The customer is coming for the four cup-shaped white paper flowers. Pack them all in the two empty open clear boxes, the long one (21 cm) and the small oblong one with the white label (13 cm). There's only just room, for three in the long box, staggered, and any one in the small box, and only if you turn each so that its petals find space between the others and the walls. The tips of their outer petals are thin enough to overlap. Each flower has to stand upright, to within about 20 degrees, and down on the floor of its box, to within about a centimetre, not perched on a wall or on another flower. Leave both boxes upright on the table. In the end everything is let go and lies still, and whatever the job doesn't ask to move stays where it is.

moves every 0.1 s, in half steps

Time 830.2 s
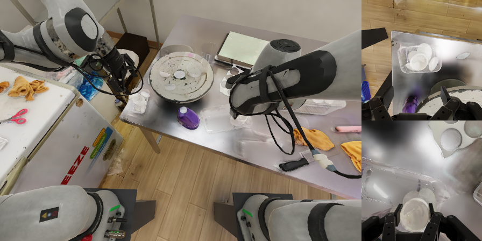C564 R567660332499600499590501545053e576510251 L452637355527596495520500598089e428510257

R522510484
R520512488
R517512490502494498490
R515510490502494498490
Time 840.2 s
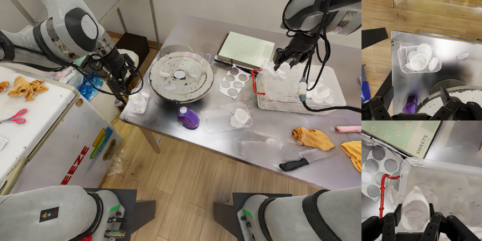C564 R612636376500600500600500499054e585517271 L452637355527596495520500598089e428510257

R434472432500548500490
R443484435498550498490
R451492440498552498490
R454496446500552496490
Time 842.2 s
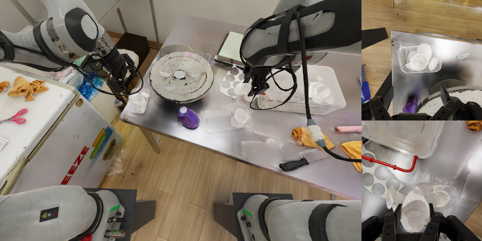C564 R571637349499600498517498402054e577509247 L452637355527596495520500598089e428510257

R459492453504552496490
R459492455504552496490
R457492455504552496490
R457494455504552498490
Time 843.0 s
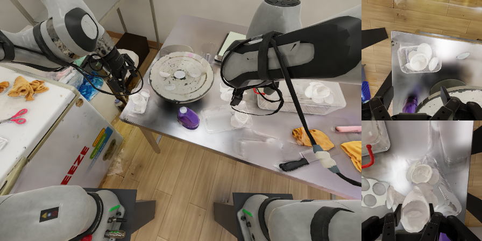C564 R556639339500600498463498407054e574509241 L452637355527596495520500598089e428510257

R462522461504540500490
R470524466504532500490
R479518473504524500490
R488518480504514500490
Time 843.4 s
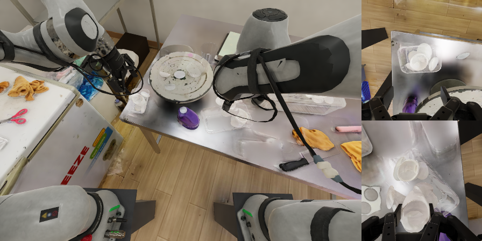C564 R551643335500600499449499414054e573509241 L452637355527596495520500598089e428510257

R493518487502508500490
R495520489
R495522493
R495524495
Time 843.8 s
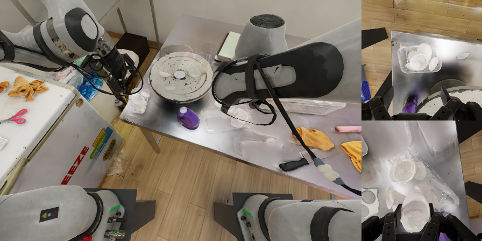C564 R551645334500600499447499415054e573509241 L452637355527596495520500598089e428510257

R495524495502502500490
R495524495
R496516496
R498510496
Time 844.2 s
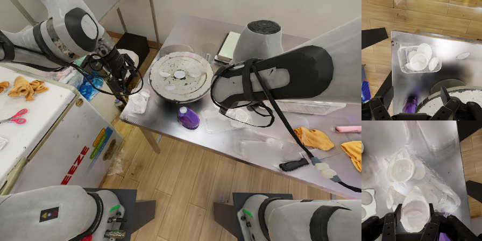C564 R550648334500600499446499416054e573509243 L452637355527596495520500598089e428510257

R500504496
R500502496
R500502496
R500502496
R500502496
R500502496
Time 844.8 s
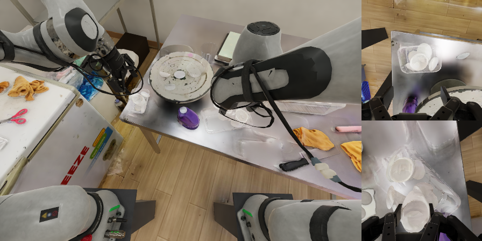C564 R550649334500600499446499416054e573509244 L452637355527596495520500598089e428510257

R502500496
hold
R504498498
R504496500
R504496500
R501500494500494500490
R497502488500488500490
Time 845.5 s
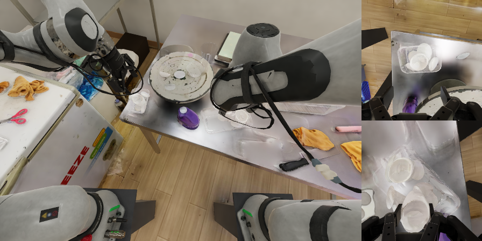C564 R550649333500600499446500416054e573509244 L452637355527596495520500598089e428510257

R497510490500490500490
R499516492500490500490
R500520496500492500490
R502524500500492500490
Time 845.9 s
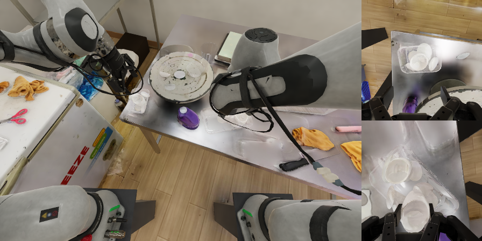C564 R549651332500600500447500415054e572509244 L452637355527596495520500598089e428510257

R502528502500494500490
R502530502500494500490
R504530502500494500490
R504530502500494500490
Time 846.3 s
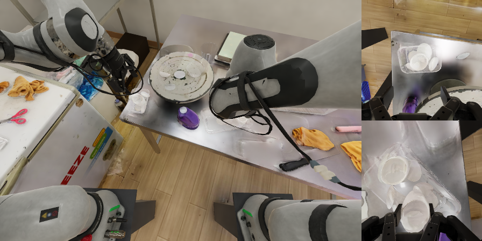C564 R549655332499600500447500415054e572509247 L452637355527596495520500598089e428510257

R505530505498494498490
R505530505498494498490
R511528511498494498490
R514526518500494498490
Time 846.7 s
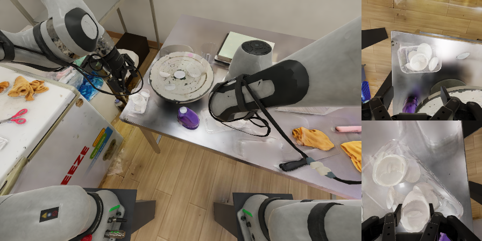C564 R548659331499600500448499415054e572510251 L452637355527596495520500598089e428510257

R523522523500494498490
R533518524500494496490
R531512524500494496490
R532510522498494498490
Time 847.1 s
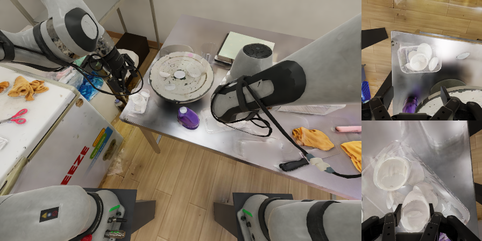C564 R551661332499600500447500415054e572511254 L452637355527596495520500598089e428510257

R528508521498494498490
R528508519500494498490
R528508519500492498490
R528508519500492498490
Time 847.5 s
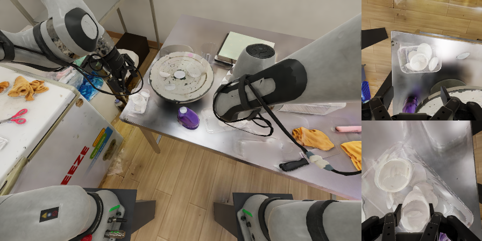C564 R553662333499600500447500415054e573511255 L452637355527596495520500598089e428510257

R524510517498492498490
R520512514498492498490
R516510514498492498490
R514510516500492498490
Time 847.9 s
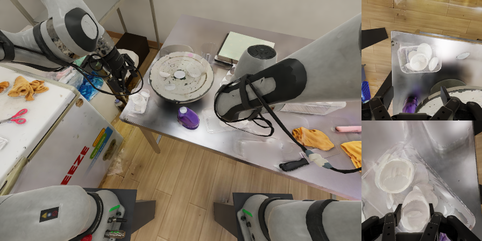C564 R554663333499600500447499415054e573511256 L452637355527596495520500598089e428510257

R514506516500492498490
R514504516500492496490
R514504514500492496490
R514502516500492498490
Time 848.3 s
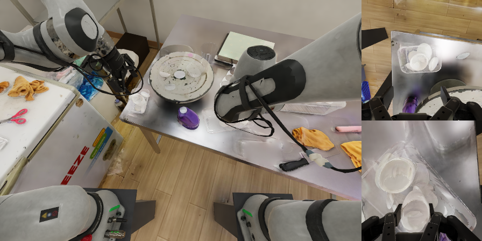C564 R554663333499600500448500415054e573511257 L452637355527596495520500598089e428510257

R514502514498494498490
R514504514498494498490
R514504514498494498490
R512504514498494498490
R512502514498494498490
R512502514498494498490
R512502514498494498490
R516502516498494498490
R518500518498494498490
R518500518
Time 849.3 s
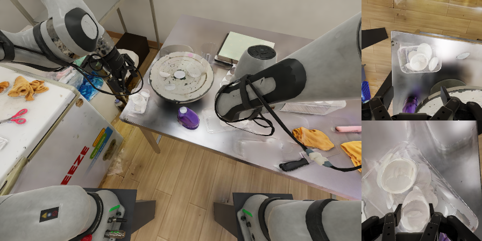C564 R555664334499600500448500415054e573512257 L452637355527596495520500598089e428510257

R518500518498494498490
R516502514498494498490
R513502512498494498490
R511502509498494498490
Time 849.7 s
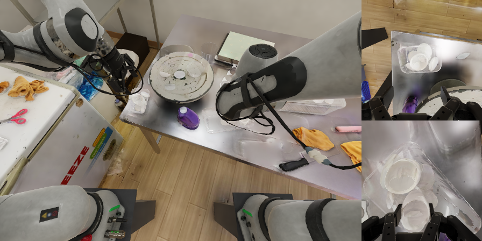C564 R556664335499600501448500415054e574512258 L452637355527596495520500598089e428510257

R511500509498494498490
R511500509
R511500507
R511500507
R511500507
R511500507
R511500507
R509500507
R505502505
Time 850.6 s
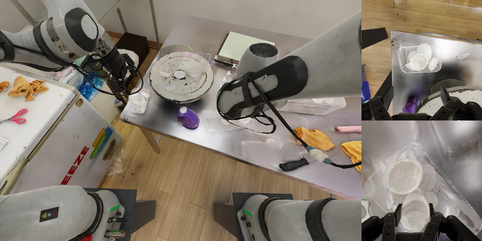C564 R557663336500600501450500414054e574512258 L452637355527596495520500598089e428510257

hold
hold
hold
hold
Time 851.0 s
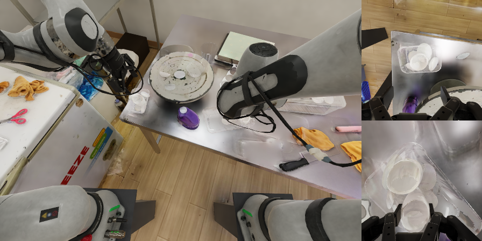C564 R557664336500600500450500413054e574512259 L452637355527596495520500598089e428510257

hold
hold
R500500500500500500514
R500500500500500500509
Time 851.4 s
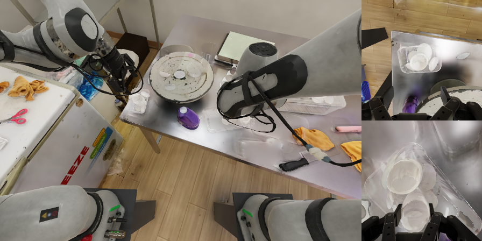C564 R557664336500600500450500413057e574512259 L452637355527596495520500598089e428510257

R500500500500500500509
hold
hold
hold
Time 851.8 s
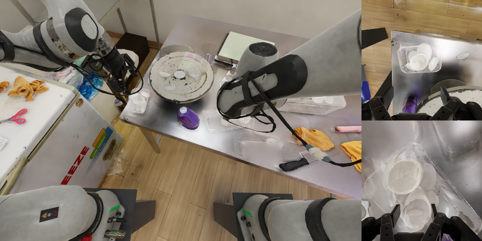C564 R557664336500600500450500413062e574512259 L452637355527596495520500598089e428510257

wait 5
R508472501
R518446502
R556424507500490500512
R588406508502482500512
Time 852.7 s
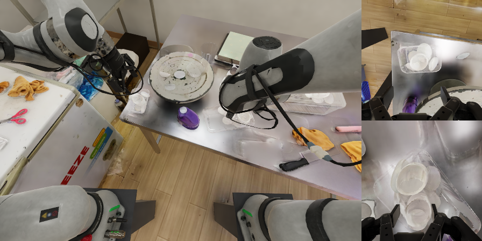C564 R561659338501600498454499411069e575511256 L452637355527596495520500598089e428510257

R602414504504478502511
R599428500504476504500
R587444498504474504500
R547464493501482506500
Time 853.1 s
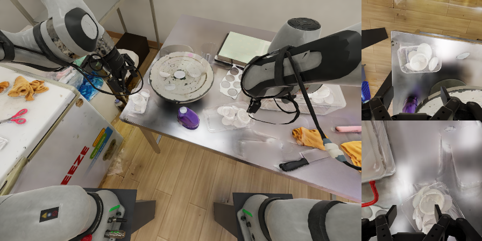C564 R579650340503600499467500406075e577509248 L452637355527596495520500598089e428510257

R545470497501482506500
R548468500501480506500
R562462503501476506500
R548466504503482506500
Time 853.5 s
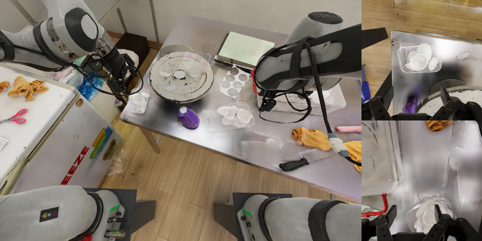C564 R589647340502600498478499402075e579509247 L452637355527596495520500598089e428510257

R550464504504482504500
R554462504504478504500
R564458504502474504500
R548464504502482504500
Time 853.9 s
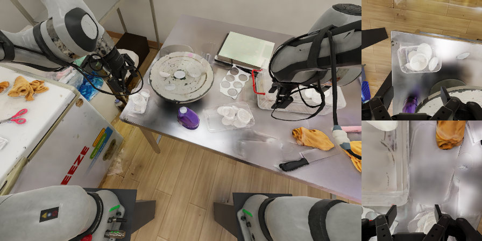C564 R600644341502600498490499401075e581509246 L452637355527596495520500598089e428510257

R552464504504480504500
R556464507504478502500
R566462506504474502500
R550468504502480502500
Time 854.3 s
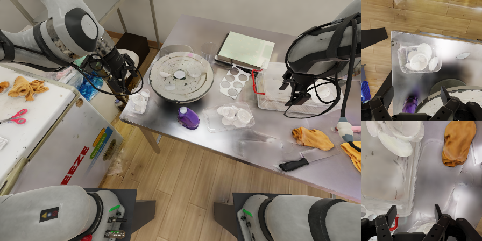C564 R610640342501600499502499400075e582509246 L452637355527596495520500598089e428510257

R554466506502480502500
R557466509502476502500
R569466512502472502500
R553474510502480502500
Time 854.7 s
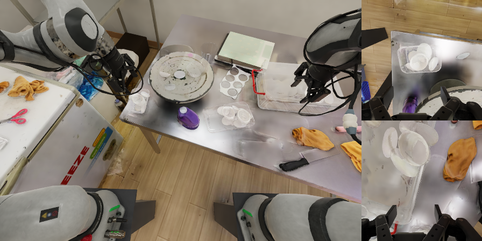C564 R621635343501600500514500401075e584509245 L452637355527596495520500598089e428510257

R557476513500480502500
R560478517500476502500
R570476520500472502500
R554482518500480502500
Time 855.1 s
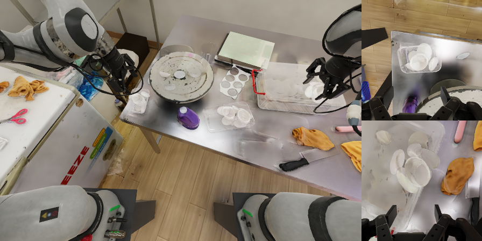C564 R631632343501600500526499403075e585509247 L452637355527596495520500598089e428510257

R550486518500484502500
R542488517500486502500
R540488519502488502500
R536488518502490502500
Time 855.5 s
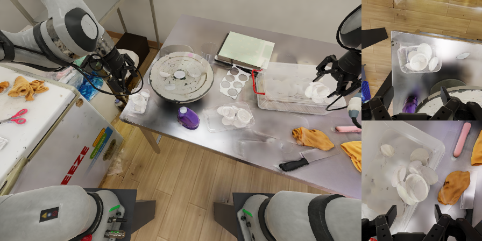C564 R640630344502600499533499406075e587510250 L452637355527596495520500598089e428510257

R528490517502492502500
R518496516502494504500
R512502516
R508504515
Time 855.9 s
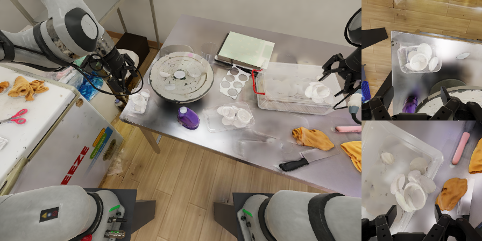C564 R645629345502600499536498407075e588511252 L452637355527596495520500598089e428510257

R506506515
R504506517
R504506517
R498504518
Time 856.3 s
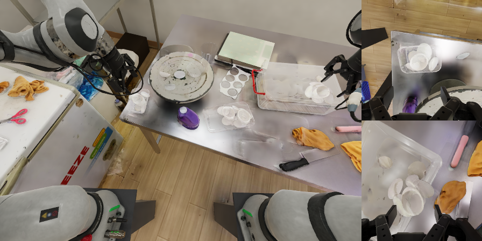C564 R648631345502600498536497407075e589511253 L452637355527596495520500598089e428510257

R494502517504502504500
R488498517504502504500
R486498516505502505500
R486496516505502505500
R486498516505502505500
R486498516505502505500
R486498516505502505500
R486498516505502505500
R486498516505502505500
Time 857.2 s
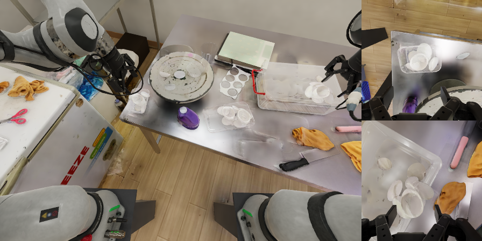C564 R648631345502600498536497407075e590511254 L452637355527596495520500598089e428510257

R486498514505502505500
R486498512
R491498511
R491500509
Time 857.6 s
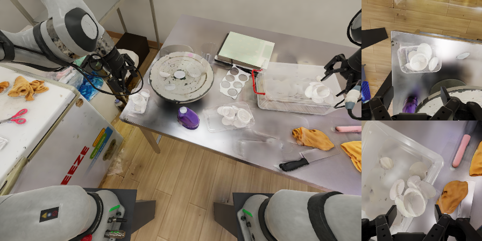C564 R648631346501600499535499406075e590511254 L452637355527596495520500598089e428510257

R493500507
R493500507
R493500507
R493500507
R493500507
R493500505
R496500504
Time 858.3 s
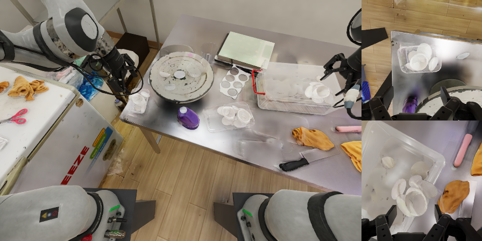C564 R647630346501600500535500406075e590512254 L452637355527596495520500598089e428510257

R496500502
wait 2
R494510499
R490520497
R492528497
R493536495
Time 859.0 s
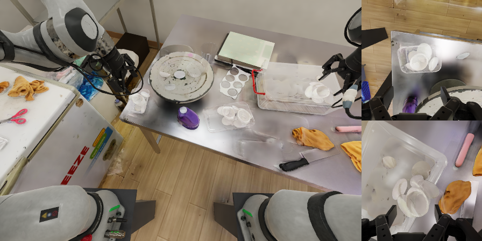C564 R647632347501600500535500406075e590512255 L452637355527596495520500598089e428510257

R493538493
R495540493
R495538491
R493536491
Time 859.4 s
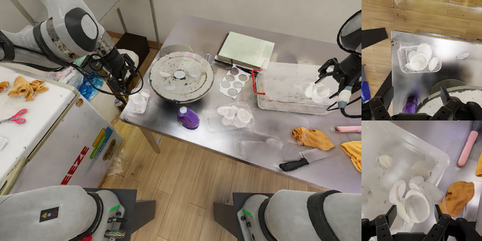C564 R647637347501600500535500406075e591513258 L452637355527596495520500598089e428510257

R493530491
R493526491
R493518493
R493514493
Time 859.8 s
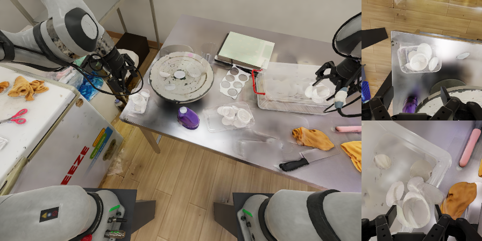C564 R647640347501600500535500406075e591513260 L452637355527596495520500598089e428510257

R493508493500500502460
R493506491500500502460
R493506491500500500460
R495506491500500500460
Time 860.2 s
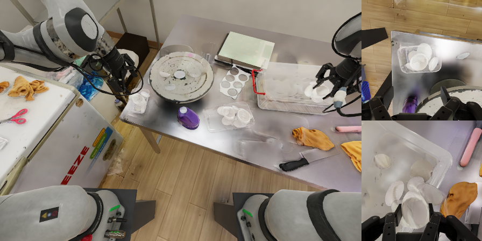C564 R647640347500600500535500406052e591513260 L452637355527596495520500598089e428510257

R495506491500500500460
R495506491500500500460
R495506491500500500460
R495506491
R495506491
R495506491
R495506491
R483478490
R471448489
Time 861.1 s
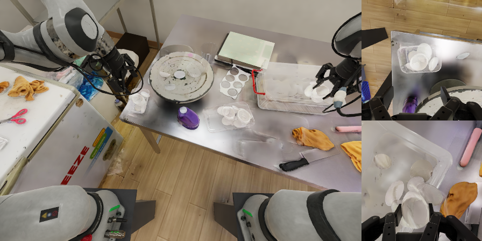C564 R646640348500600500535500406052e591513259 L452637355527596495520500598089e428510257

R442446481500494500490
R419446472500490500490
R402456462498488500490
R424468461498492498490
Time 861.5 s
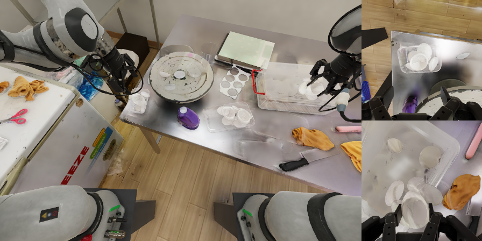C564 R635635347498600501541502409052e588511254 L452637355527596495520500598089e428510257

R426478459496488496490
R427486457497484494490
R418492458497478494490
R438492464497484494490
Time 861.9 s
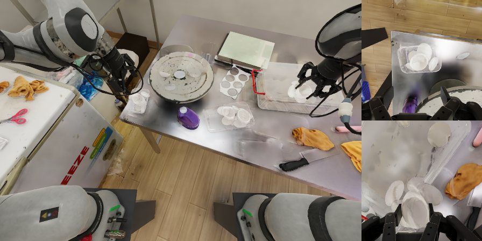C564 R623635344497600500548502412052e585510247 L452637355527596495520500598089e428510257

R437490466499482492490
R437490466501478492490
R426492465501476492490
R443490469501480492490
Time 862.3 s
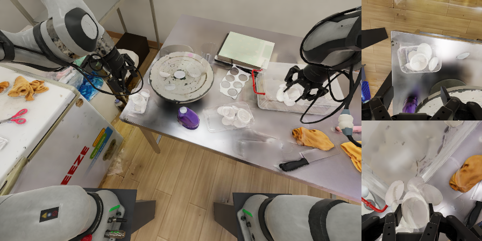C564 R611636341497600499556501417052e583509243 L452637355527596495520500598089e428510257

R439488467501478492490
R437488466501476492490
R428490465501472492490
R445490471503478492490
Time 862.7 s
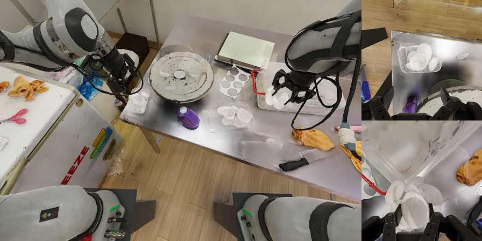C564 R600637338497600499565501424052e581508239 L452637355527596495520500598089e428510257

R441490471503478492490
R439492471503476492490
R427492469503472492490
R445490475503478494490
